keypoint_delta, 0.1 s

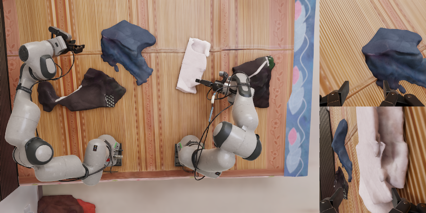R 304 1533 -25, -83 50 23, 48 87 -14, 86. L -409 1381 186, 44 86 24, 84 -31 -44, 64. Camera 1603, 4 99 -12, 100 -4 0

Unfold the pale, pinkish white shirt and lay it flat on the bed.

R503492503502479500476474507 L500500500496501503503498499
